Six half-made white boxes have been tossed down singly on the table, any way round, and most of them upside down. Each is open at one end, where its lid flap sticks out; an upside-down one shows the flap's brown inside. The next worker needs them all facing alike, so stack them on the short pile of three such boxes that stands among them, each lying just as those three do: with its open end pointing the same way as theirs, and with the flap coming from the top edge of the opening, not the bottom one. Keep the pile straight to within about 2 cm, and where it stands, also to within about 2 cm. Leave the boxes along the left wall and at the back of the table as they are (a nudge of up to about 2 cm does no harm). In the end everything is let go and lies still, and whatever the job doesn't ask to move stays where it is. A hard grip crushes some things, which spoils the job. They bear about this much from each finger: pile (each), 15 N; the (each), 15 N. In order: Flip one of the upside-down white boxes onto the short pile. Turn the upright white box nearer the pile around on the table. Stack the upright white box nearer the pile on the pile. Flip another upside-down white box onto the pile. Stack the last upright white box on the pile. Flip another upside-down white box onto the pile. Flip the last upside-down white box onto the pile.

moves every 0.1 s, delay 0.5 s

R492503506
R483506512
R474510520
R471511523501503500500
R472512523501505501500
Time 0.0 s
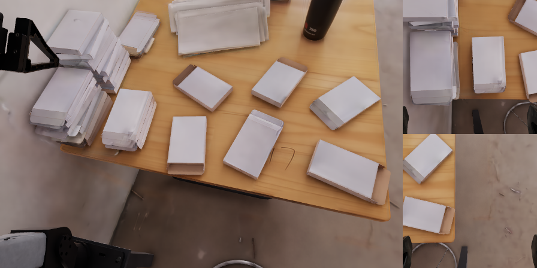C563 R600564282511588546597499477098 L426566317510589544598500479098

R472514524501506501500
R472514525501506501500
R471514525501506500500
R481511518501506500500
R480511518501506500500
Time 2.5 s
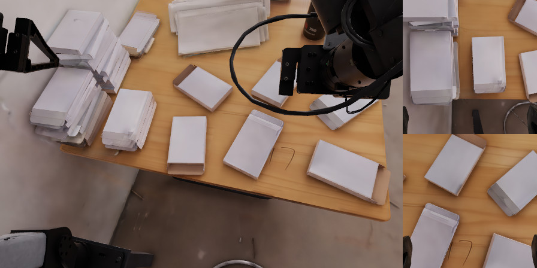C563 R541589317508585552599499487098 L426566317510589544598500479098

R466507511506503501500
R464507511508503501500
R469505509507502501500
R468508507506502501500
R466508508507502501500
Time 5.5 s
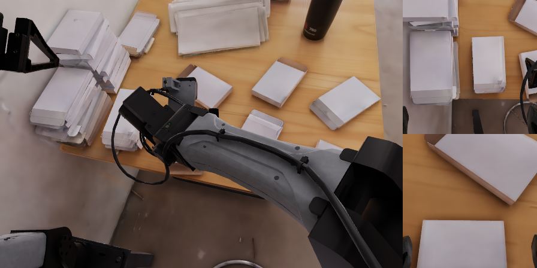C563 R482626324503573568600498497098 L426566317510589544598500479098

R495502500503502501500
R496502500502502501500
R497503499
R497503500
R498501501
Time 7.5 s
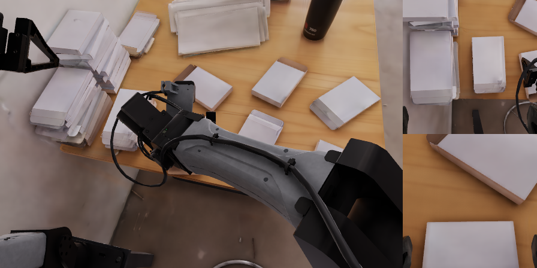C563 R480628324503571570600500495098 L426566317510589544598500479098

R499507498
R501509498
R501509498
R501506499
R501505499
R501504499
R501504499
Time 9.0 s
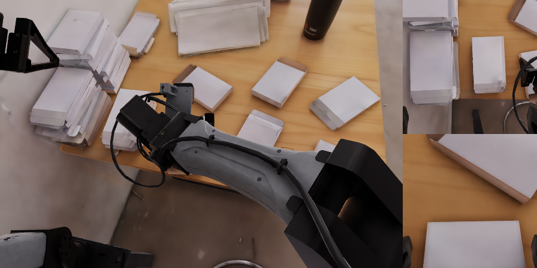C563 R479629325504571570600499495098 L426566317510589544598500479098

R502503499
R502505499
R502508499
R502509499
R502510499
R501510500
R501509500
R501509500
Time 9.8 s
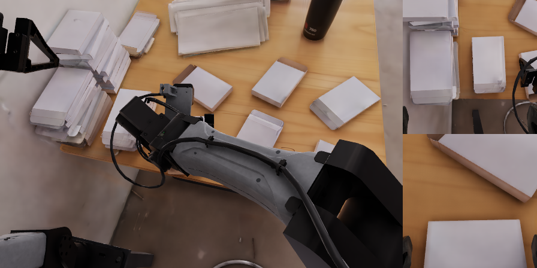C563 R479630324504571571600500494098 L426566317510589544598500479098

R501509500
R501507500
R502505499
R502502499
hold
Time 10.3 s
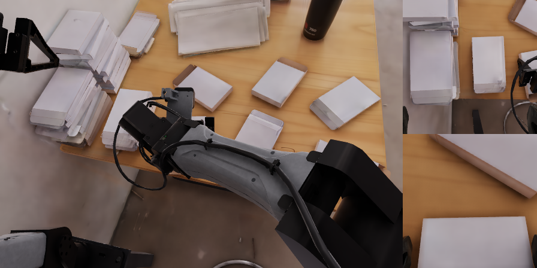C563 R479633324504571571600500494098 L426566317510589544598500479098

hold
hold
R500500500500500500495
R500499501500500500495
R500499501500500501495
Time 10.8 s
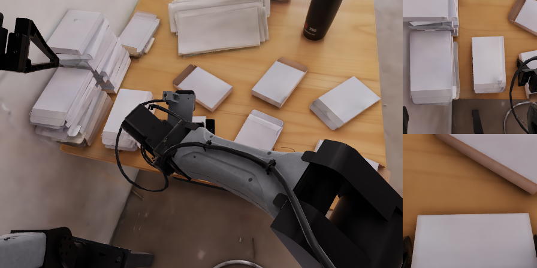C563 R479635324505571570600499494098 L426566317510589544598500479098

R500499501500500501495
R500499500500500500495
R500499500500500500495
R500499500500500500495
hold
hold
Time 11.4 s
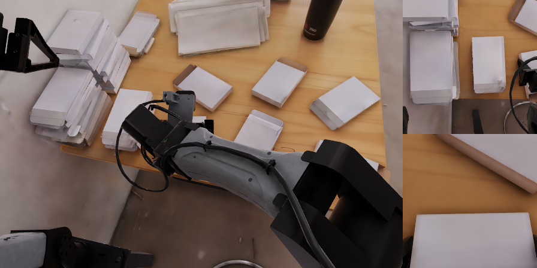C563 R480635324505571570600499494091 L426566317510589544598500479098

hold
hold
hold
hold
hold
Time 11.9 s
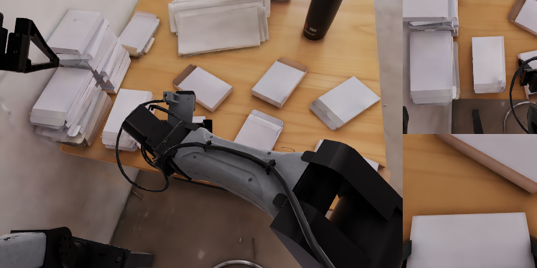C563 R479635324505571570600499494086 L426566317510589544598500479098

R500490500 L509502502501499498500
R500482500 L519504503502498496500
R505471501501500503500 L528506505505496489500
R508462503502500506500 L531505503507493483500
R515456504504502512500 L533502500507492478500
R519453504506503518500 L536501499507492475500
R526457507506505522500 L538502499505493473500
R530463507505506523500 L538504498503495471500
R530468505505505523500 L538504498501496470500
R529470503505505523500 L539503498500498470500
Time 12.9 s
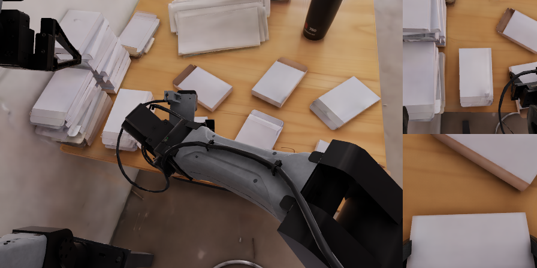C563 R482631322504571570600500494086 L435569321518584551598490482098

R529471502505504523500 L540503497498500470500
R529471502505504524500 L539503496496501470500
R529471503505504524500 L539503495495503470500
R529472503504504524500 L539503495494504471500
R527471503505504524500 L539503494492506471500
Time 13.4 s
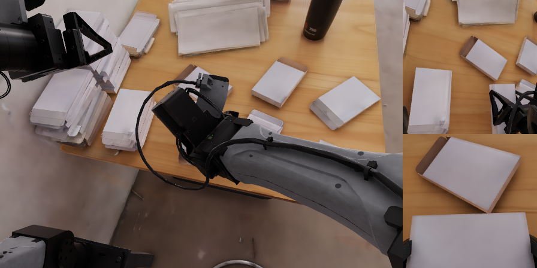C563 R492621325493565576596525488086 L447572324538570560592463486098

R526470503505503524500 L539503494491508472500
R524469503505503524500 L538505494489510473500
R523468504506503525500 L538509495487511474500
R520467505506503525500 L538511495485513476500
R518468505506502524500 L538511494484515477500
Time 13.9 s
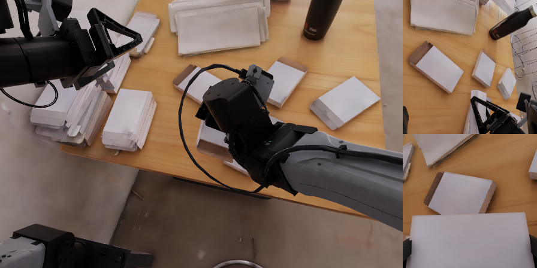C563 R506612327482554582582554483086 L463574327563549560570431484098

R514468506506502524500 L537510493483516478500
R511468506506502524500 L536510491483517479500
R507469506506502524500 L534509490482519481500
R505469506506503524500 L532510489480520483500
R503470506506503524500 L530509488480521486500
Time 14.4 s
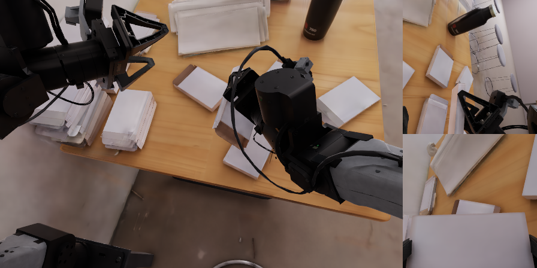C563 R515604329475542587564575482086 L476575329581531551545413482098

R503471506506503524500 L528507487480522487500
R504475506505503524500 L525502488483522489500
R504480506505504523500 L523497489485521491500
R504488504503502517500 L516492491490515494500
R504495504501502513500 L514490491493511496500
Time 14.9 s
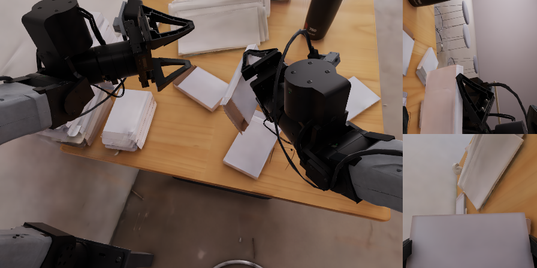C563 R518593333471525592535592486086 L491579330595512528515402490098

R504499505500502511500 L513490492497508496500
R505498505500502509500 L513490495499507497500
R505497505500502507500 L512493496499505498500
R505494506501502505500 L511492497500503499500
R505493506502502504500 L510491497501502499500
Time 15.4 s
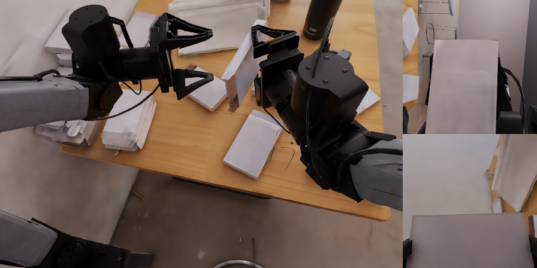C563 R518584335470511595510599492086 L497582328600505508504400505098

R504490507502501502500 L510490498
R504488508 L510490499
R504488508 L508490500
R503487507503501501500 L506490502
R503488507503500501500 L504490503
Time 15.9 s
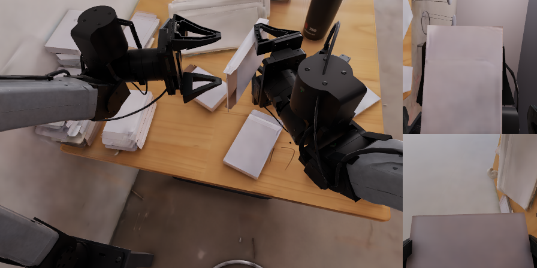C563 R518584336471509595501600491086 L501582325600503502503400509098

R503488506 L504490503
R502488506 L504490503
R502488506 L503490503
R501491505 L502492502
R500495503 L501496501
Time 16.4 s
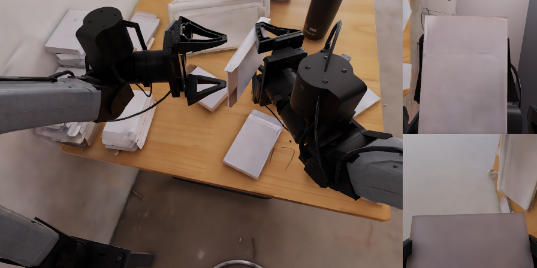C563 R519584336472509596500600491086 L503582324600503501503400509098

R499498501 L501498500
hold
hold
hold
hold
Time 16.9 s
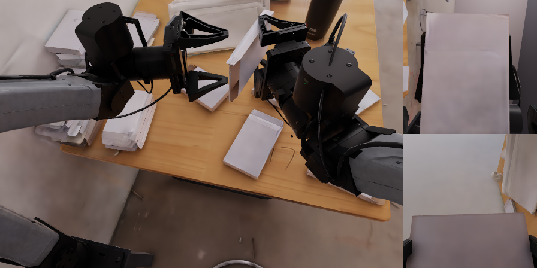C563 R520581338473507596499600493086 L504580325600502501502400508098

hold
hold
L501501500501501499500
L501503499
L503504498
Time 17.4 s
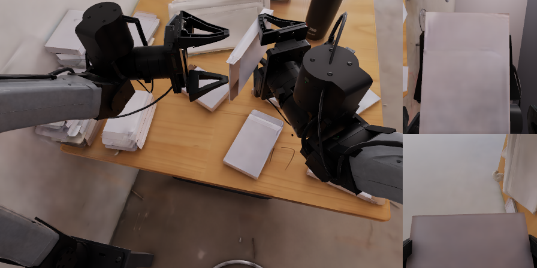C563 R519581338472507596499600493086 L504580325600502501502400508098

L504506497
L505506497
L505506497
L503506499
L502506500
L500506501
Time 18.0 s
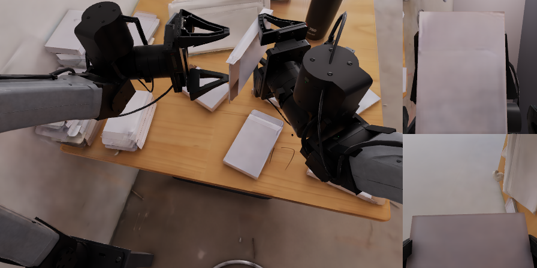C563 R519581338472507596499600493086 L505579324600501500501400506098

L500506501
L500506500
L500506500
L500506500
L500505500
